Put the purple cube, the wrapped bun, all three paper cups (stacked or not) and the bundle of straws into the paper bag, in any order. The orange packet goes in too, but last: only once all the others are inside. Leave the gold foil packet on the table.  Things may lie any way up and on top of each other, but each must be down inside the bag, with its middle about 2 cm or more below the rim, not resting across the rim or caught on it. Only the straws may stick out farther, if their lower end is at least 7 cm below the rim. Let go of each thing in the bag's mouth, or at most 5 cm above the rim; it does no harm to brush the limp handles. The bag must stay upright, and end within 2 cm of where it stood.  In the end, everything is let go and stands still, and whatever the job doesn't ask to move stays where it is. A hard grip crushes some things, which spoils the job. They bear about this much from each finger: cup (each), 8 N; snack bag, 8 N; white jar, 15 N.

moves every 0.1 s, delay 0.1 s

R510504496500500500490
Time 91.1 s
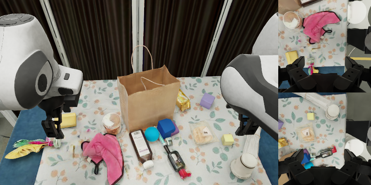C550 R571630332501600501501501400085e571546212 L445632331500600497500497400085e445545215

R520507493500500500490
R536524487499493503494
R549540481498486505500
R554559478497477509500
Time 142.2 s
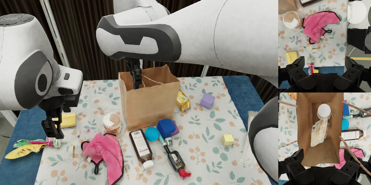C550 R497635380501600500524499403085e556544279 L445632331500600497500497400085e445545215

R498503504
R499501502
hold
R499499499
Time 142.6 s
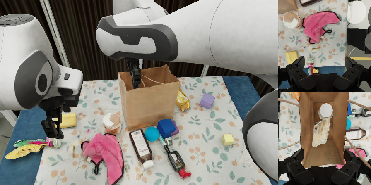C550 R496637381501600500523500403085e555545281 L445632331500600497500497400085e445545215

R500499498
R503494499500500500490
R507490499500500500490
R522486502500499500494
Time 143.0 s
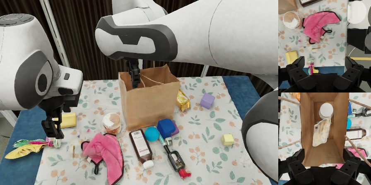C550 R496636382500600500523500403078e555545281 L445632331500600497500497400085e445545215

R536484504
R563484506499495500500
R583485508499492500500
R597494509498485500500
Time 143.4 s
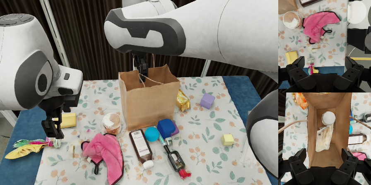C550 R505633387501600502524501403075e557545280 L445632331500600497500497400085e445545215

R602504506498480501500
R598517503498475501500
R592527501498473502500
R584538502499472503500
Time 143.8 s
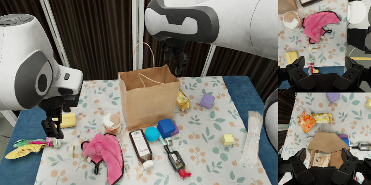C550 R537634395503600501541500409075e564544281 L445632331500600497500497400085e445545215

R579546504499472503500
R573556506499471503500
R568564508499471503500
R561574508499474504500
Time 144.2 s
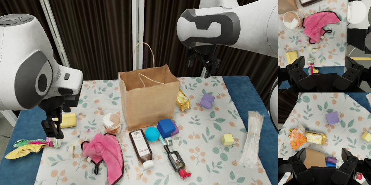C550 R563646399504600501564498423075e568546285 L445632331500600497500497400085e445545215

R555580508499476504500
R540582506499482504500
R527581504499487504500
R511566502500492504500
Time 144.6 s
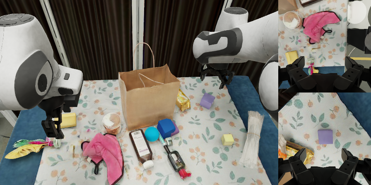C550 R581669402504600500579497439075e572552296 L445632331500600497500497400085e445545215

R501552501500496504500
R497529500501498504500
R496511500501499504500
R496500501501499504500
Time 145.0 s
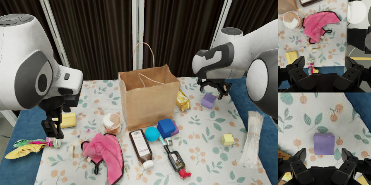C550 R584686402504600499582496443075e573558304 L445632331500600497500497400085e445545215

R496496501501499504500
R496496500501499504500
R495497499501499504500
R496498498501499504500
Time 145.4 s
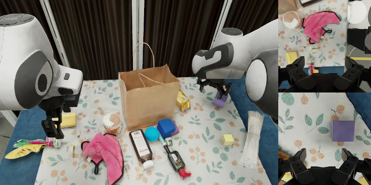C550 R583686403503600499582497443075e573559305 L445632331500600497500497400085e445545215

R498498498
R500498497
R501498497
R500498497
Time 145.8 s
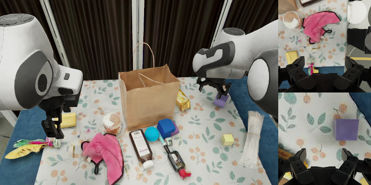C550 R583686403500600500583500444075e574559304 L445632331500600497500497400085e445545215

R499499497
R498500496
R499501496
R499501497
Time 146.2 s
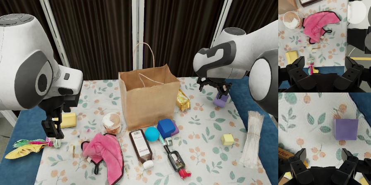C550 R583685403500600500583500444075e574558304 L445632331500600497500497400085e445545215

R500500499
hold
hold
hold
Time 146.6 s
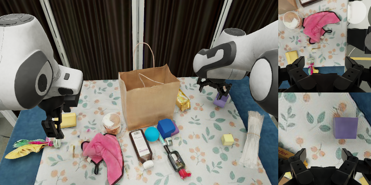C550 R583685402500600500583500444075e575558304 L445632331500600497500497400085e445545215

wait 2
R512502502
R524503503
R539505505
R551507508500498500500
R548508510
R540509512
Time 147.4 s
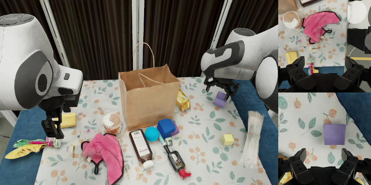C550 R592685402500600501583501444075e578558304 L445632331500600497500497400085e445545215

R523517512
R510525511
R502531511
R501535511
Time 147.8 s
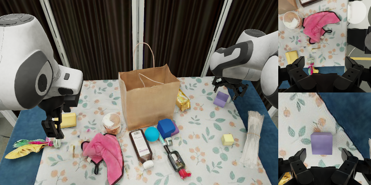C550 R600687402500600501583501444075e581560305 L445632331500600497500497400085e445545215

R501534511
R501532512
R501523512500499500460
R501515512500499500460
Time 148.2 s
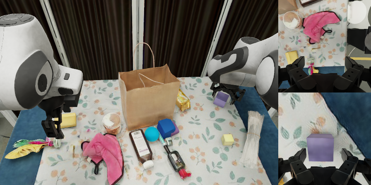C550 R600695402500600500583500444073e581563308 L445632331500600497500497400085e445545215

R501509512500499500460
R501506511500499500469
R501506511500499500479
R500507510499499500485
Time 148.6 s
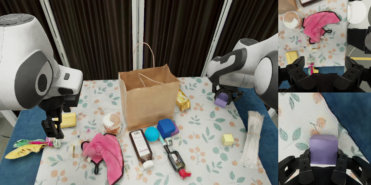C550 R600697403500600501583501445045e581565310 L445632331500600497500497400085e445545215

R500507508499499500485
R500506505499500500485
R500505503
R500505501
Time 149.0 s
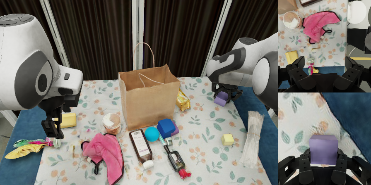C550 R600697405500600501584501445045e581566311 L445632331500600497500497400085e445545215

R500505499
R499505499
R499492498
R499478498
R499451498
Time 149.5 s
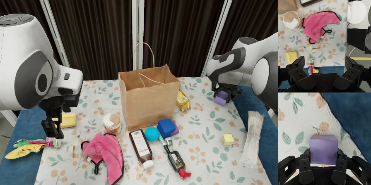C550 R600697406500600501584501445045e581566310 L445632331500600497500497400085e445545215

R499425496
R490403492499504500490
R482392488499507499490
R467394482499515499490
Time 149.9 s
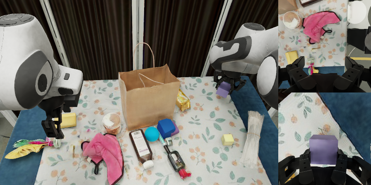C550 R599680408499600501583501445045e580560305 L445632331500600497500497400085e445545215

R455401478499521499490
R445413474498526499490
R440422472498528498490
R435432470498529498490
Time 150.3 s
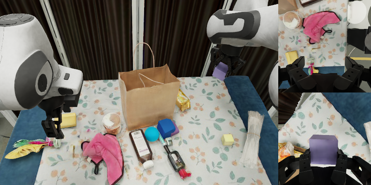C550 R585651406498600501572502430045e575550293 L445632331500600497500497400085e445545215

R432439470498530498490
R427448469498531497490
R425455469498531497490
R422467469499528497490
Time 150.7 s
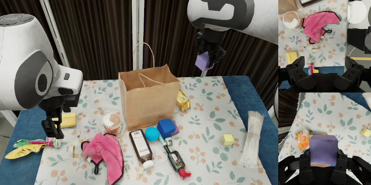C550 R561633401497600501550502413045e569545283 L445632331500600497500497400085e445545215

R421476470499526496490
R428490472499520496490
R435500474499515495490
R454506478499510495490
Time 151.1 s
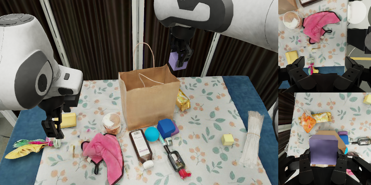C550 R532626394496600500530502405045e565543278 L445632331500600497500497400085e445545215

R469509482499507495490
R490508488500505495490
R504506493500504495490
R512504495501504495490
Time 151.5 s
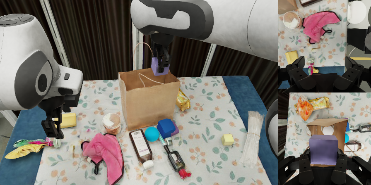C550 R519627389496600499526500403045e562543278 L445632331500600497500497400085e445545215

R513502496501503495490
R513501496501503495490
R513501496501503495490
R511501495501503496490
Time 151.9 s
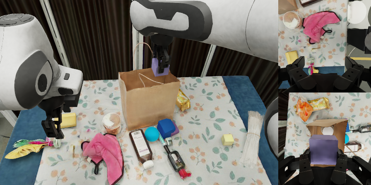C550 R519628389498600499525500403045e562543279 L445632331500600497500497400085e445545215

R508500495501502498490
R505499495
R503497496
R501497497
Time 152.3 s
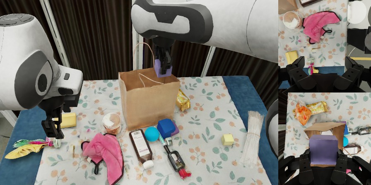C550 R522629389500600499523499403045e562543278 L445632331500600497500497400085e445545215

R500498498
hold
hold
R499501501
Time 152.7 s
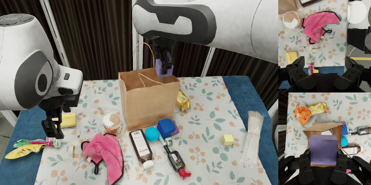C550 R522628388500600500523500403045e562542276 L445632331500600497500497400085e445545215

R499501502
R499501502
R499500502
R499500502
R499501502
R499501502
R499500502
R499500502
R499500502
R499500502
R499507500
R499513499
R499518499
R500522498
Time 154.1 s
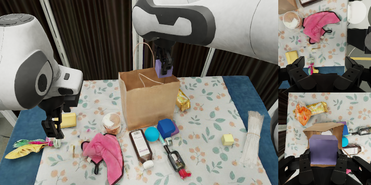C550 R522629388500600500523500403045e562542277 L445632331500600497500497400085e445545215

R500517497499500500525
R500510497500500500525
R500504497500500500524
R500501497500500500515
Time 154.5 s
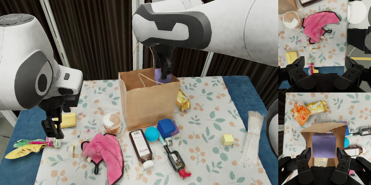C550 R522634388500600500523500403060e562543278 L445632331500600497500497400085e445545215

R500500497500500500506
R500500497
R500500497
R500500497
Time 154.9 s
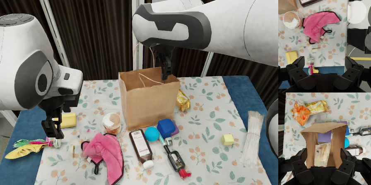C550 R522634388500600500523500403070e562543278 L445632331500600497500497400085e445545215

R500500497
R500500498
R500499498
R501499498
R501498498
R501498499
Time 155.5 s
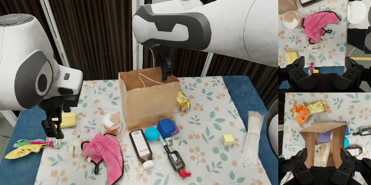C550 R522635388500600500523499403070e562543278 L445632331500600497500497400085e445545215

R502494498
R504491498
R516491491
R528492484
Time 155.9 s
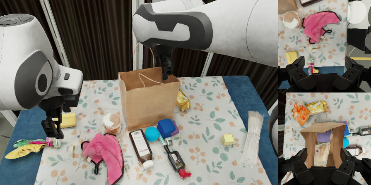C550 R522633387500600500523500403070e562542276 L445632331500600497500497400085e445545215

R549497471499497500500
R566502460499493500500
R577509452500487500500
R580515449501482500500
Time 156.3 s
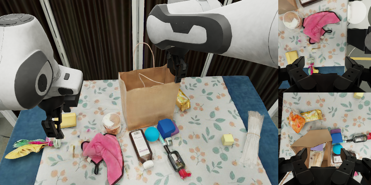C550 R536632382502600500525499403070e566540269 L445632331500600497500497400085e445545215

R579522447502476500500
R576527447502473499500
R575532448503470499500
R574534450503469498500
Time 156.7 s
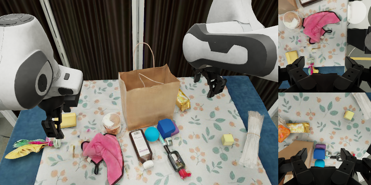C550 R561639369502600501546500411070e571538255 L445632331500600497500497400085e445545215

R573537452503469498500
R571539454503469498500
R569542456502469498500
R568545458502469497500
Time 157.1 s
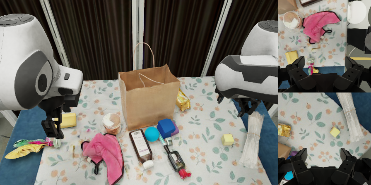C550 R584651355503600504570501428070e574537246 L445632331500600497500497400085e445545215

R566550460502471498500
R564554462502474498500
R554557470501481498500
R547560477500487498500
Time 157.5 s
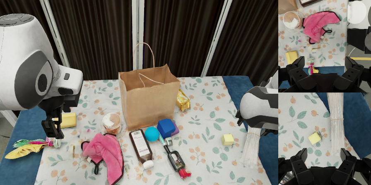C550 R603666343503600508586502450070e578538245 L445632331500600497500497400085e445545215

R532555489498491498500
R521548497497495498500
R513533504498497498500
R509520507498498499500
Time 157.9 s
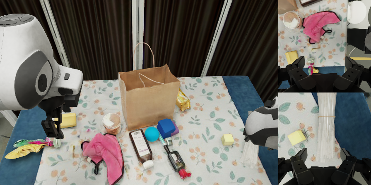C550 R611680338503600509590502457070e580538255 L445632331500600497500497400085e445545215

R508510507
R508504507
R509502508
R509502508
